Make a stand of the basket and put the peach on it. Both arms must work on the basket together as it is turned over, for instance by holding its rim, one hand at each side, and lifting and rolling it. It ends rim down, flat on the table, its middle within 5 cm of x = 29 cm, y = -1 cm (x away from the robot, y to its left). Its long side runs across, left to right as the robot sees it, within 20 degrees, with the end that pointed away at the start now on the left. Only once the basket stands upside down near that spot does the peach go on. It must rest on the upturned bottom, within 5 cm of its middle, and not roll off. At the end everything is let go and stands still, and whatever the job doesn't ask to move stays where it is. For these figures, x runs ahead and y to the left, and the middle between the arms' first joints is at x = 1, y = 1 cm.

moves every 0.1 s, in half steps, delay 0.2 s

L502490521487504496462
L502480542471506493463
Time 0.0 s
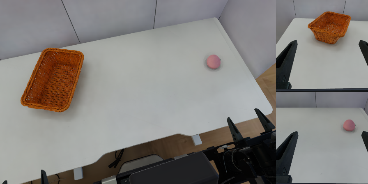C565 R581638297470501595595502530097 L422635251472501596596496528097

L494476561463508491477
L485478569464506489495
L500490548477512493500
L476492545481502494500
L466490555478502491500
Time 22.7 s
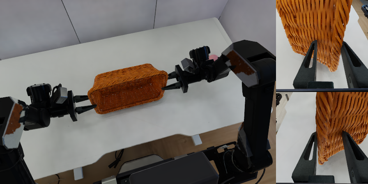C565 R521661335404512476475498597038 L458661317596511527527500404036

R497496491580488525500 L504494501581512521500
R494496492567488521500 L504494501569510519500
R495506488552492514500 L506502500554508515500
R496516486537494507500 L507512496538506512500
R501528477534494506500 L512522489534506511500
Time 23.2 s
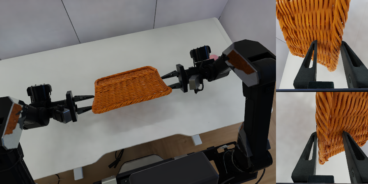C565 R521660335404511475475428565039 L458661316596511527512570430036

R504534472530496505500 L516530482530506511500
R507540469530496505500 L520534475532506512500
R511540466532496506500 L521534471532506512500
R511540466530496503500 L522536469532506512500
R509538469527498502500 L521532473529506509500
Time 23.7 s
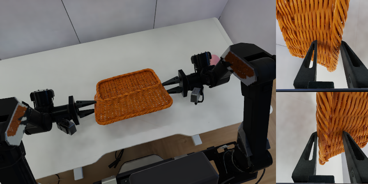C565 R523665331404511476480409538038 L459666313595512528502589455036

R505528478516498501500 L519524481519506506504
R503524482516498501500 L517520484519506508500
R503522484518498501500 L515516486520506508500
R503522484515498500500 L514516488517506505500
R502520486513498500500 L514514490515504505500
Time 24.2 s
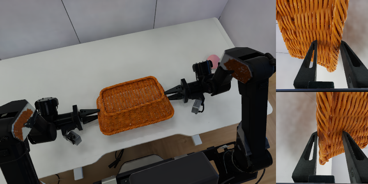C565 R526672326403512477483403517038 L461673308595513528494597475036

R499514489506500500500 L512508493510504503500
R499514491510500501500 L512508493513504506500
R499516489518498501500 L512512493519506508500
R499518489520496502500 L513516491521506506500
R499516491513498500500 L512512493513504504500
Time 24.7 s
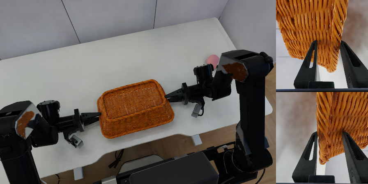C565 R527675325403513478486401505038 L462675306595514528490599487035

R496510493 L512506495506504502500
R495506494 L511502497
R495504496 L511500499
R495504496 L511500497
R495504494 L511500497
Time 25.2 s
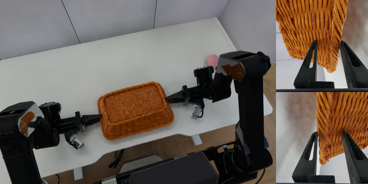C565 R527676324403513479487401497037 L462677306595514528487599494035

R495504494 L509500499
R495502496 L509500497
R495502496 L509500499
R495502496 L509498499
R495502494 L511498499
R495502494 L511498499
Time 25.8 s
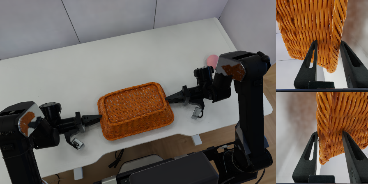C565 R527677324403514479487401497037 L462677305595514528487599494035

R495502494 L509498499
R495502494 L509498499
R495498496501500496540 L511494499501502504540
R493494496500502492540 L510490501501502509540
R495484494500502492530 L508484502501502511532
R499484498503504490511 L500484506499500510512
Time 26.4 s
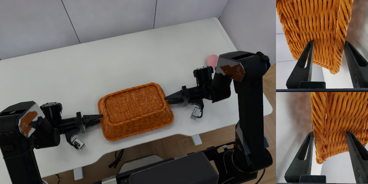C565 R526677324403516480484401496059 L463677305595516527485599494057

R502490499502504494500 L494490505498498506500
R506490502 L490490505
R520492504500508500500 L479492502502492501500
R531488507499512502500 L467490498502486501500
R551478518496522501500 L453482490502482501500
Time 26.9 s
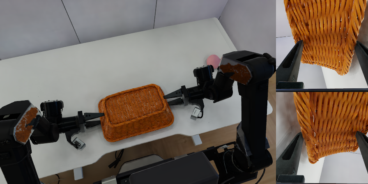C565 R526675323404522482479402496079 L464675304594521526480598494079

R563468528490528497500 L448474484500480500500
R551470524492524498500 L460478488500484500500
R544478532485524495500 L465466485499486502500
R544484541475526494500 L462450482499484502500
R550484555473530494500 L464442487500484500500
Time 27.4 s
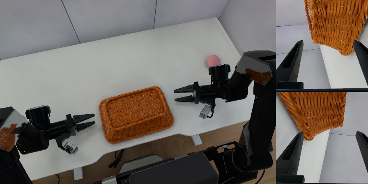C565 R537670327403523497477403506079 L456670302591521537481598492079

R549486559475530492500 L474448490500488500500
R549488557473528494500 L485472493500494500500
R550488555473528494500 L490490499
R550488555473528494500 L493502502
R550488555473528494500 L493502502
